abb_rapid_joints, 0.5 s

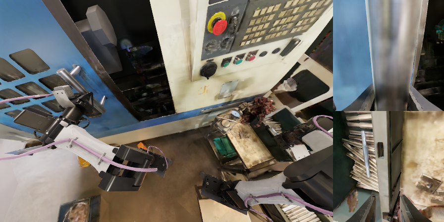R joints -34 115 69 -27 6 108, 339 -452 195, 20 -25 -95, -58 75 -31, 25. L joints 86 68 71 -36 65 27, 169 485 555, 92 31 -23, 32 -94 5, 28. Camera 57 0 894, 35 29 -89, 34 -93 -17
T_ROB_R: MoveAbsJ [-33.6,114.7,69.1,-27.1,5.5,108.0], vmax, fine, tool0;
T_ROB_R: g_MoveTo 24.8;
T_ROB_L: MoveAbsJ [86.4,68.0,70.7,-35.6,64.7,27.4], vmax, fine, tool0;
T_ROB_L: g_MoveTo 28.4;

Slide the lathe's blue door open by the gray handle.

T_ROB_R: g_MoveTo 25.4;
T_ROB_L: MoveAbsJ [92.1,76.8,78.9,-38.0,61.7,31.7], vmax, fine, tool0;
T_ROB_L: g_MoveTo 22.6;
